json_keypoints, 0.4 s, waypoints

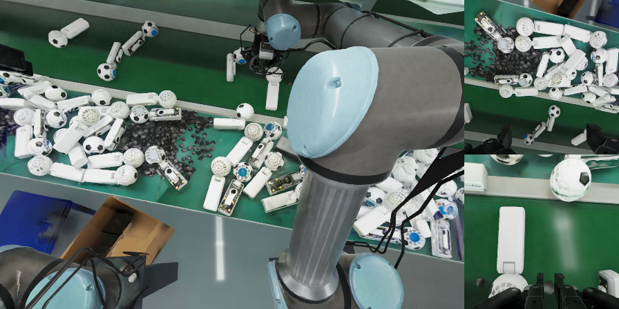R 673 -151 95, 0 0 -100, 17 99 0, 16. L 373 361 434, 48 0 -88, -1 100 -1, 88. Camera 69 -2 760, 39 -5 -92, -5 -100 3
{"right": {"points": [673.0, -151.6, 214.7, 669.9, -169.1, 94.7, 675.8, -133.6, 94.8]}, "left": {"points": [315.9, 361.2, 539.5, 373.1, 414.4, 433.7, 373.6, 306.9, 434.6]}}

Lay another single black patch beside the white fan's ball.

{"right": {"points": [759.0, -230.5, 168.9, 757.1, -240.1, 48.9, 760.8, -220.3, 48.9]}}
